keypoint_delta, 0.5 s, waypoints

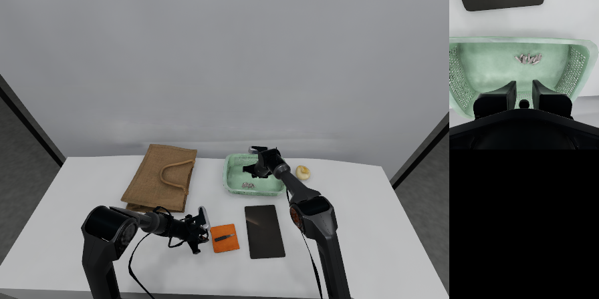R 124 846 617, -10 94 33, -99 -11 1, 20. L -94 905 373, 54 83 18, -29 -1 96, 25. Camera 989, -1 74 67, 100 2 0

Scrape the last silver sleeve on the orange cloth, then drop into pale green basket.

done
